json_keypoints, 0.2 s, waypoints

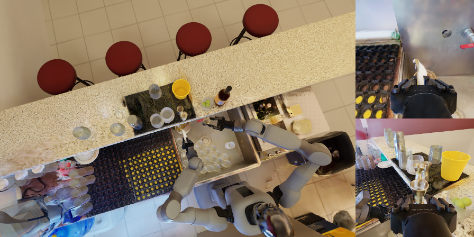R 583 98 719, 44 74 -50, 86 -51 0, 34. L 544 252 444, 70 2 -71, -2 -100 -4, 18. Camera 449 338 1949, 17 -5 -98, -29 -96 0
{"right": {"points": [530.1, 9.3, 779.4, 560.0, 112.2, 719.2, 606.4, 84.6, 719.1]}, "left": {"points": [460.1, 249.6, 529.3, 544.1, 233.0, 443.1, 544.8, 270.7, 444.8]}}

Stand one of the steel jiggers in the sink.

{"right": {"points": [521.2, -2.2, 773.9, 564.5, 92.6, 713.5, 581.8, 82.5, 713.5]}, "left": {"points": [451.9, 251.1, 535.3, 539.9, 245.1, 453.4, 539.8, 265.1, 454.1]}}
